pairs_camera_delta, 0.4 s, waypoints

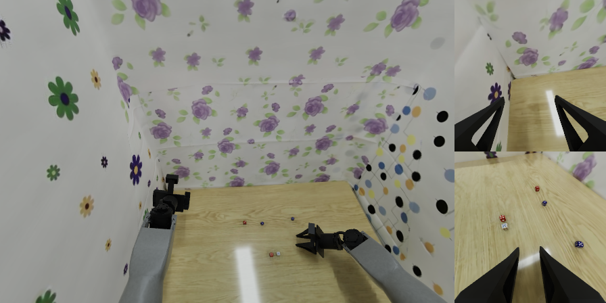R 302 376 861, -76 25 60, 30 -69 66, 35. L -214 172 832, -6 -16 99, 99 12 8, 89. Base. Camera 930, 0 -69 -73

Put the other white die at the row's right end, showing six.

R: position x=+53 y=-14 z=+18 rotation rx=-1.9 ry=+19.4 rz=+13.7 grip=+1 | base forward=+0 left=+0 turn_left=+0.0
